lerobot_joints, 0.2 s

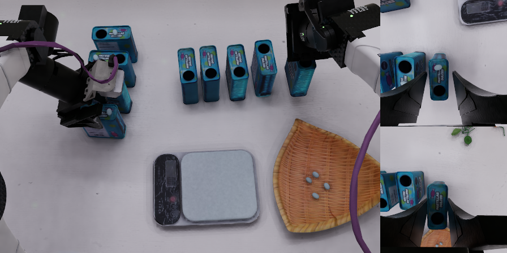R joints 19 115 97 -37 8 10, 474 -157 129, 59 5 -81, 12 -99 2, 35. L joints 0 110 85 -68 40 93, 347 228 100, -3 -64 -77, -100 4 1, 53. Camera 1 13 855, 39 5 -92, 4 -100 -4
{"right_j1.pos": 18.6, "right_j2.pos": 115.3, "right_j3.pos": 97.5, "right_j4.pos": -36.6, "right_j5.pos": 8.1, "right_j6.pos": 9.9, "right_grip.pos": 40, "left_j1.pos": -0.1, "left_j2.pos": 109.8, "left_j3.pos": 85.0, "left_j4.pos": -68.4, "left_j5.pos": 39.7, "left_j6.pos": 93.3, "left_grip.pos": 60}

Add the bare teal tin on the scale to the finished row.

{"right_j1.pos": 18.9, "right_j2.pos": 117.8, "right_j3.pos": 96.2, "right_j4.pos": -28.1, "right_j5.pos": 7.3, "right_j6.pos": 9.1, "right_grip.pos": 29, "left_j1.pos": 0.1, "left_j2.pos": 110.2, "left_j3.pos": 84.4, "left_j4.pos": -67.7, "left_j5.pos": 39.6, "left_j6.pos": 94.0, "left_grip.pos": 59}
